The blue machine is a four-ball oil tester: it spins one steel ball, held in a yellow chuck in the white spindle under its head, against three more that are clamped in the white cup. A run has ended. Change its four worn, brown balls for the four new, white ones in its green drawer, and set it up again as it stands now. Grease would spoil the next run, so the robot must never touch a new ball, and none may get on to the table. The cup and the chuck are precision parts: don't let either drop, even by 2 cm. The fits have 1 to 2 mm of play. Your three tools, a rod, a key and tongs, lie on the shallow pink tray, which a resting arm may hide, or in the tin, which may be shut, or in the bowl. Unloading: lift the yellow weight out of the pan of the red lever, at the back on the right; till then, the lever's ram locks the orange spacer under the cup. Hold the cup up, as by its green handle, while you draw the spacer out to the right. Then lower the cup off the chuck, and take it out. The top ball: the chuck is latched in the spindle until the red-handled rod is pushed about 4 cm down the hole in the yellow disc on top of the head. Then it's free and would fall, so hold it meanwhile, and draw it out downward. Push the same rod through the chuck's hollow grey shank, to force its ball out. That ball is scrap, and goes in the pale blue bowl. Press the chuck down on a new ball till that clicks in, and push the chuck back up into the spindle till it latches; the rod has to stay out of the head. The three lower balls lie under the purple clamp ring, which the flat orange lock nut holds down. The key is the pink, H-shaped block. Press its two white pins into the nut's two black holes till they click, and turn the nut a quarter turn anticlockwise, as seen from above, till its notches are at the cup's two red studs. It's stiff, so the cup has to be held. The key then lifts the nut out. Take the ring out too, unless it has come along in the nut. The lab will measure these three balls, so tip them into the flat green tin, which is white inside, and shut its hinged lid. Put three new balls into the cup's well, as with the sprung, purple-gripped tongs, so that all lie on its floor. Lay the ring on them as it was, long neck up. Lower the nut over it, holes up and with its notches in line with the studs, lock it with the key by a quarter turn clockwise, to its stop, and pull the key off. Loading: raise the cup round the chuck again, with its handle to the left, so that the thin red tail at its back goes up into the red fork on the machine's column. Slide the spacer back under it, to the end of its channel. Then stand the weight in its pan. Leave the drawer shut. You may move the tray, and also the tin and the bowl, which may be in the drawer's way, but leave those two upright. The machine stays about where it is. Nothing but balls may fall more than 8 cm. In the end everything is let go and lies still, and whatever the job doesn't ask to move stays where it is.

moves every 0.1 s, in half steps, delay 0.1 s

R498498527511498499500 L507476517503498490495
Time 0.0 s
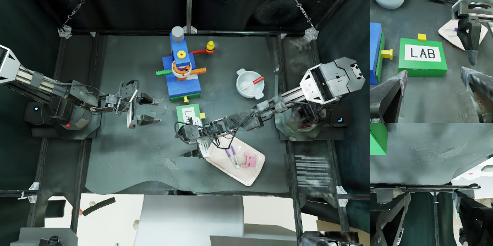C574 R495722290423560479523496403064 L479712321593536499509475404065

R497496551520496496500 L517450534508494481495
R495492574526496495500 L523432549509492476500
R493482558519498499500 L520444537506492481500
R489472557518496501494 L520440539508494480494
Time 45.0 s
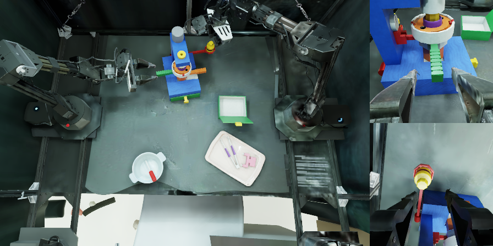C574 R533716399486599493534498406041 L475714364595525518518501402040

R495498524500504506500
R495496517500504506500
R494494513500502506500
R496494513500502506500
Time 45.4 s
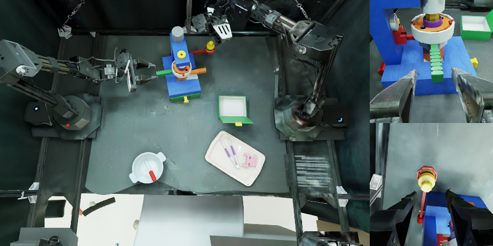C574 R533717401485599493533498406041 L475714364595525518518501402040

R496492513500502506500
R496492513503504505500
R497496510
R498498506
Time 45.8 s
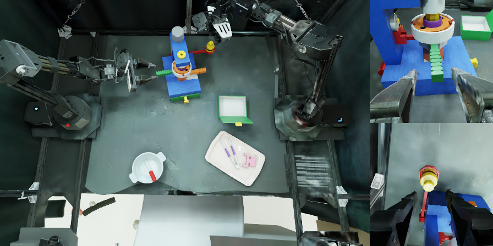C574 R532716402483598493533499405041 L475714364595525518518501402040

R497498503
hold
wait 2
R496512499
R494524500498500501500
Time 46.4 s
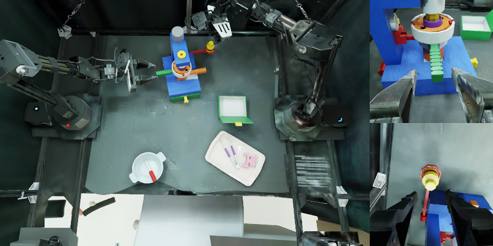C574 R532716403483598494532500405041 L475714364595525518518501402040

R496528499
R497528497
R500526494
R502528492
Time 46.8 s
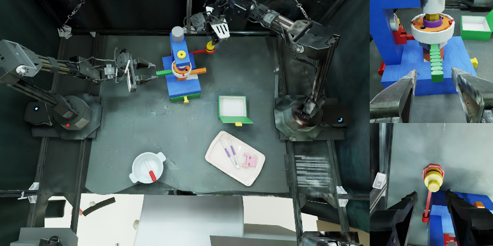C574 R530719403481598494531500405041 L475714364595525518518501402040

R501526490
R501526490
R501524490
R502524488
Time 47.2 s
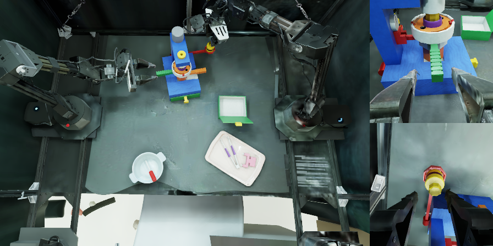C574 R530722404481598494531500405041 L475714364595525518518501402040

R503520490
R503514489
R503510489
R503508489
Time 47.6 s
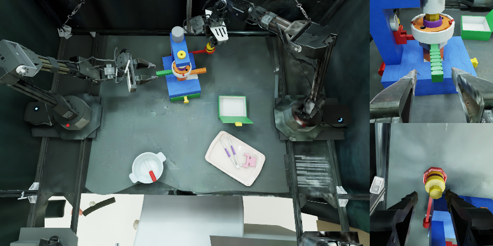C574 R530723404481598494530500405041 L475714364595525518518501402040

R503510489
R503510489
R502506492
R500504494
R498502493
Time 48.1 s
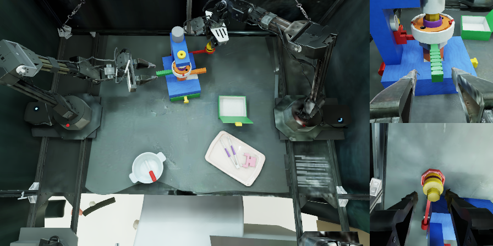C574 R531724403482598493531499405041 L475714364595525518518501402040

R497500497
R499502496
hold
hold
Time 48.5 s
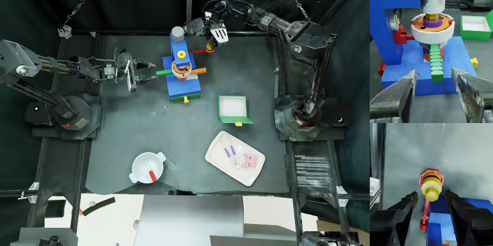C574 R530725402482598493532499405041 L475714364595525518518501402040

hold
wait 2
R500498500500500500460
R501498502502500501460
R501498502500500500473
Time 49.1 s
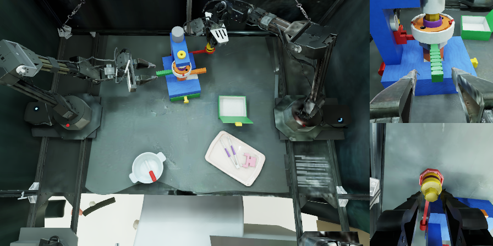C574 R530725402482598493532499405021 L475714364595525518518501402040

R499496502502500501480
R499496502500500500480
R499498502500500500480
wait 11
R496482501
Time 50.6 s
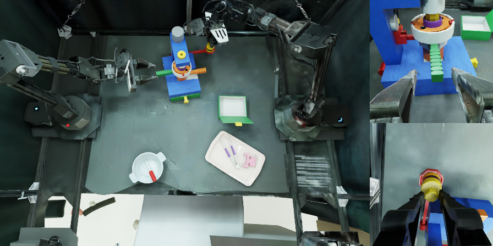C574 R530725402482598493532499405021 L475714364595525518518501402040

R494464500
R490452497
R491448495
R495434503503500503490
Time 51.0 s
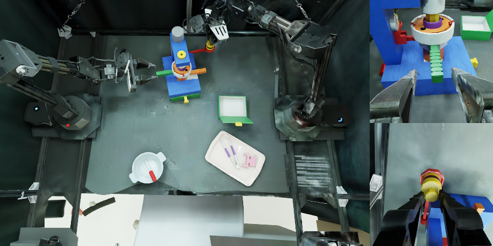C574 R530719403483598492532498405021 L475714364595525518518501402040

R500422508505500506490
R523434528512502510490
R545450545515502513490
R563466561516502515490
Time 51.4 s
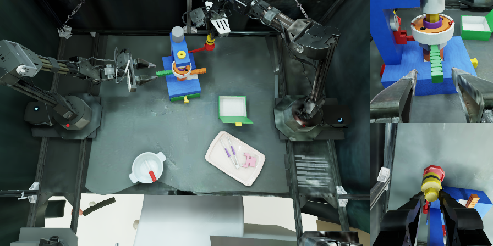C574 R531711406480598496533503406021 L475714364595525518518501402040

R576498546510504509490
R575522522
R572536509500502500490
R549524502
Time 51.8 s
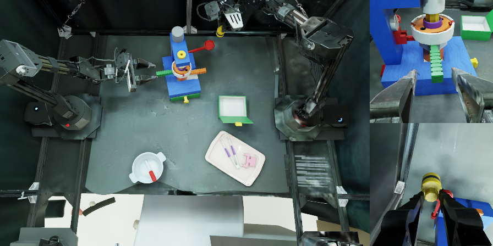C574 R543714413477597500532508406021 L475714364595525518518501402040

R548528494496502499490
R553538483493500496490
R562548481491500495490
R548534487495502496490
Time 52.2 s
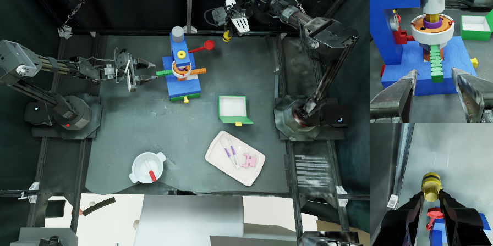C574 R551722411480598496533503406021 L475714364595525518518501402040

R542534485495504496490
R538536478494502498490
R536538477494500498490
R534530485
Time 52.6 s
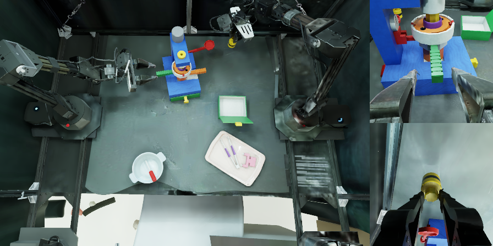C574 R557729409482598493533499405021 L475714364595525518518501402040

R520526489
R512524493
R508522494
R508522494
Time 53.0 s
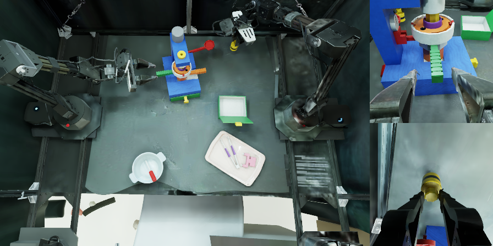C574 R559732409481598494532500405021 L475714364595525518518501402040

R509526492
R509522490
R509522492
R509524492
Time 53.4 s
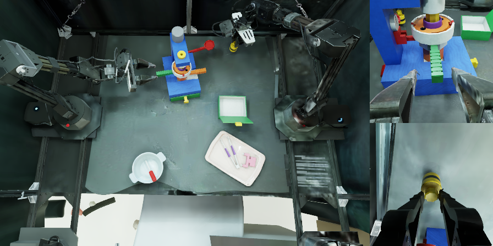C574 R559734409481598494532501405021 L475714364595525518518501402040

R509526490494502498490
R509522490
R509516492
R511512493
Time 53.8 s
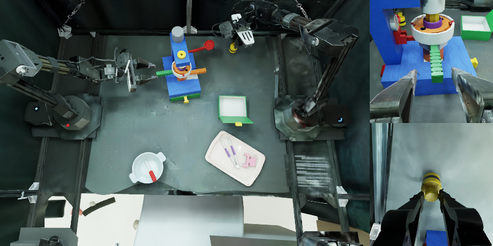C574 R559736409481598494532500405021 L475714364595525518518501402040

R509512492
R509510492
R509508492
R508508494
R505506497
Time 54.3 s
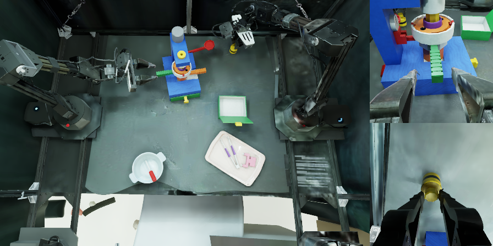C574 R560737408481598493532499405021 L475714364595525518518501402040

R503504497499500498520
R501502498501500498520
R501500498500498500516
hold
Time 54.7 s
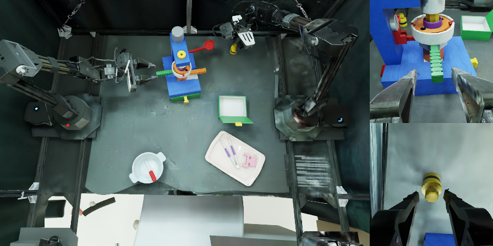C574 R560738408482598492532498405039 L475714364595525518518501402040

hold
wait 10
R504464501
R508430502
R485424487500504515500
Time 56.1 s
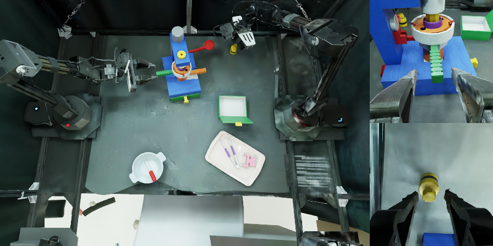C574 R561736406483598490533496406039 L475714364595525518518501402040

R462438474498508527500
R444462456495510536500
R439476444493508538500
R454484457496506528500
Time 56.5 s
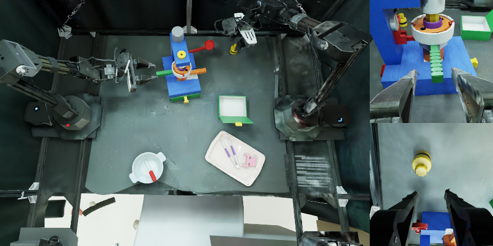C574 R555728401468594489529498404039 L475714364595525518518501402040

R449486453496506528500
R441484447494506534500
R451484456494504527500
R448486451493504529500
